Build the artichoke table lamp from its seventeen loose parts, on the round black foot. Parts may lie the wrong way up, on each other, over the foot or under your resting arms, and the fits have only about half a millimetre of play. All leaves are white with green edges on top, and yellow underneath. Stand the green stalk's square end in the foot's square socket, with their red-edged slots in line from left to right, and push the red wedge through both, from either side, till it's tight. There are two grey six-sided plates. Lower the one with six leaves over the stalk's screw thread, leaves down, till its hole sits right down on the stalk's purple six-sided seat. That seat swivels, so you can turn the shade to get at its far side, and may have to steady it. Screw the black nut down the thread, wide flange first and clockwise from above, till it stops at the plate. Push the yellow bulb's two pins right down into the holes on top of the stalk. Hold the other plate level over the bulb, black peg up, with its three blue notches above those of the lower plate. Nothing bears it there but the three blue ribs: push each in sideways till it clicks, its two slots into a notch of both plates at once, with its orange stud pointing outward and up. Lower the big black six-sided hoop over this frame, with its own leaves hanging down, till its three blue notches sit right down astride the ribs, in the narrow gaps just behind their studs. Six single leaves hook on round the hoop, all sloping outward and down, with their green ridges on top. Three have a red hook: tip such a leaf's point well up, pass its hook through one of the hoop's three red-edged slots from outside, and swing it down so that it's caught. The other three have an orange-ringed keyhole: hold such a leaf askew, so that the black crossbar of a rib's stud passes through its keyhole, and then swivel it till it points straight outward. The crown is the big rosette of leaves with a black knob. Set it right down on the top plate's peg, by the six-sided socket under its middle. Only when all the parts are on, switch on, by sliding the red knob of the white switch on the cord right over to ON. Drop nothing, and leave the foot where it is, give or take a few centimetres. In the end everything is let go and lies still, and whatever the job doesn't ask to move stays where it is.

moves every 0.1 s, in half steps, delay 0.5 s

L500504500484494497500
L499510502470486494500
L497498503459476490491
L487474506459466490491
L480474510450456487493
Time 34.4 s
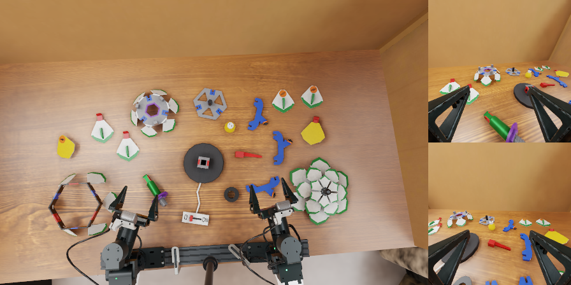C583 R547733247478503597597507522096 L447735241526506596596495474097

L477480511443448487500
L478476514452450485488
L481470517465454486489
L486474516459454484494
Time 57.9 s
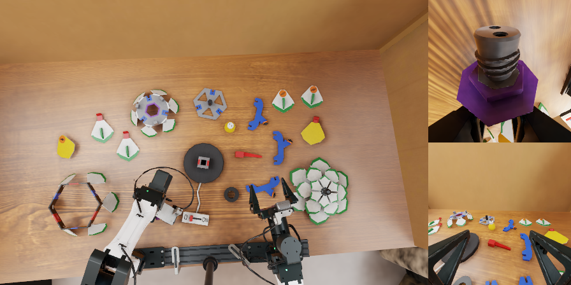C583 R547733247478503597597507522096 L444776224477596484462476411030

R481510500474496521500 L500476500500500500490
R466512501455492537500 L511448510505492493490
R460498501449494550500 L525420526514484484490
R453496501442494558500 L553414561531464464490
R449500499438494563500 L574420579543448449490
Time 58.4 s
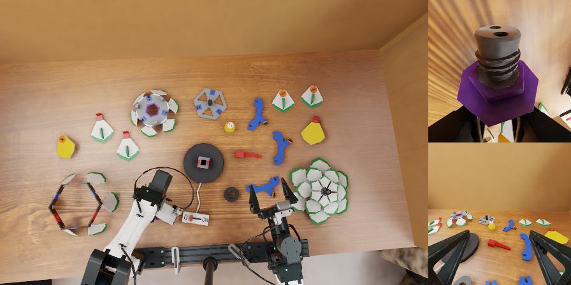C583 R547733247478503597597507522096 L444776224477596484462476411030

R443500499437492567500 L585430578541438442490
R436500497436490569500 L592430576539434437490
R434498496433488570500 L595426575538432433490
R434498494433490570500 L596420576539430431490
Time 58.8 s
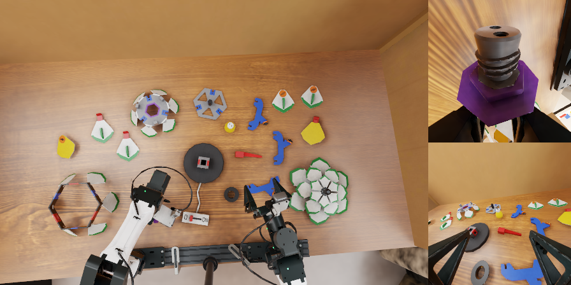C583 R541740246471530591593531520096 L444769224481597483466477409030

R434498494433488570500 L594416571537430430490
R432496493431488569500 L590420557531430430490
R433496492432486567500 L586430545524432430490
R433494492433486566500 L585432540521434429490
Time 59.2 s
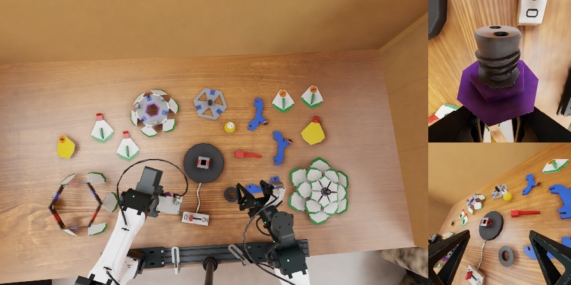C583 R533744246456551574578562504096 L454763235509600503493503400030

R441486492444488559500 L583432542521434427490
R451480496453490551500 L579430542521434429490
R461476497464492543500 L569432545520432431490
R468478500473494535500 L559432550520428431490
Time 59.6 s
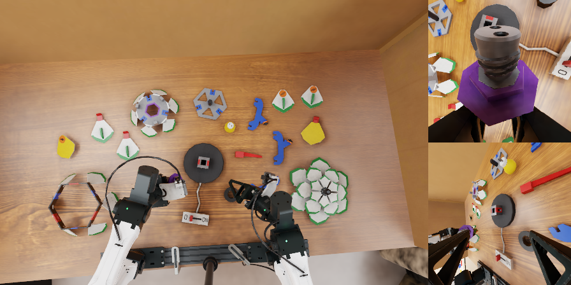C583 R524749245436559549555580476096 L467753249533587536532526409030

R476478502480494527500 L552446552519428434490
R482480504484496522500 L547466552515430438490
R485482506488496517500 L527504539507446456490
R489480507492496516500 L509524524502460471490
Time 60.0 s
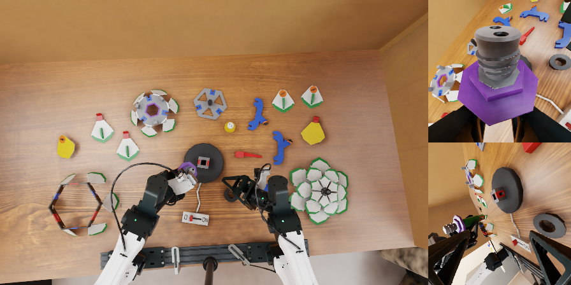C583 R517751244421553530536581453096 L482744258546564562565524428030

R491482507493498514500 L500524513500474483490
R490482509495498513500 L503512510500484487490
R493484508497498509500 L509500505503492491490
R495486507498498506500 L511494504503494491490
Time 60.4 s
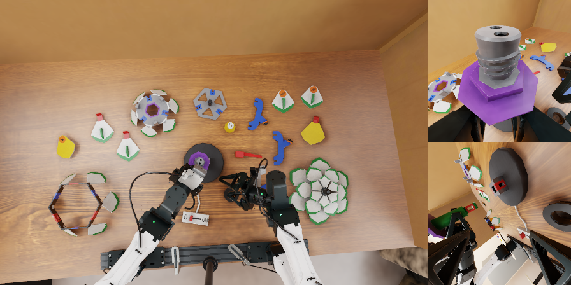C583 R514751243415548523529578445096 L494739266542541581587508451030

R495484507 L512492502505496491490
R497484508 L512490502505498491490
R497484508 L510490501505498493490
R497484508 L510490501505498493490
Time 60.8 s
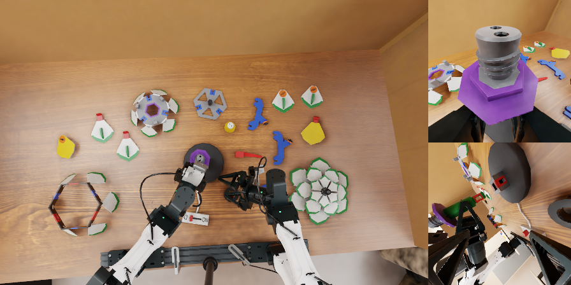C583 R513751243413545521526577442096 L493746268535541584592503460030

R497484508 L510486501505498493490
R497486508 L510484501505498493490
R497486508 L510482501505498493490
R498488506 L510480501505498493490
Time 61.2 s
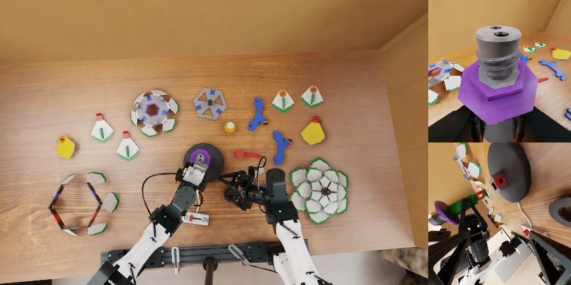C583 R513751243413545520525577441096 L493748268535541584592502461030

R499492504 L510480501504498495490
R499492504 L508478501504498495490
R499492504 L509478503505498493490
R499492504 L509478503505498493490
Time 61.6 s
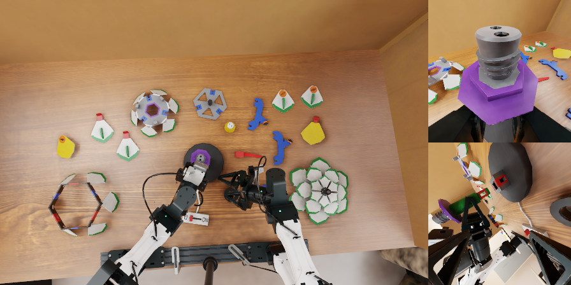C583 R513750244413544520525577442096 L493749268535541584592502461030

R499492504 L509476503505498493490
R499492504 L509476503506498494490
R499494504 L509476503506498494490
L509478503506498494490
L510478501505500493490
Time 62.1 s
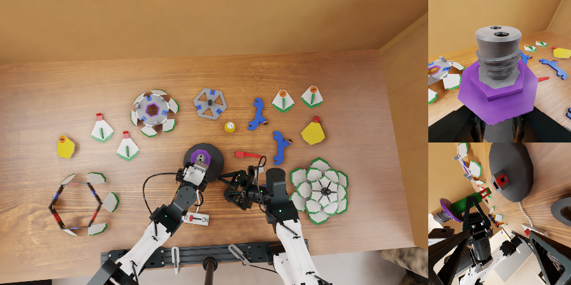C583 R513750243412544520525577442096 L493749268535541584592502461030

L510478501504500495490
L510478501504500495490
L510478501505500493490
L510476501506500494490
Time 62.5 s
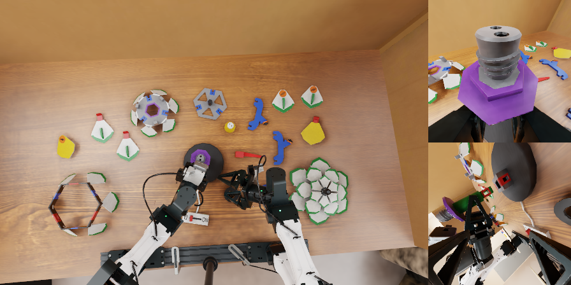C583 R512749244412543520525578442096 L493749268535541584592502461030

L510476501506500494490
L510476501505500493490
L510476501505500493490
L510476501506500494490
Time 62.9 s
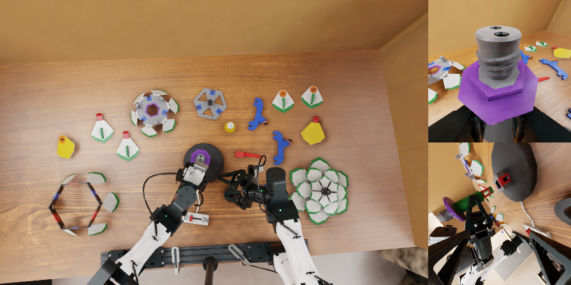C583 R512749244412543520525578442096 L493749268534541584592502461030

L510476501506500494490
L510476501505500493490
L510476501505500493490
L510476501506500494490
L516486501508500490490
L523496502508500488490
L519500500505500491490
L516506497503500492490
L515498501506498489490
L515494501505498491490
L511498500505498493490
L510496501505498493490
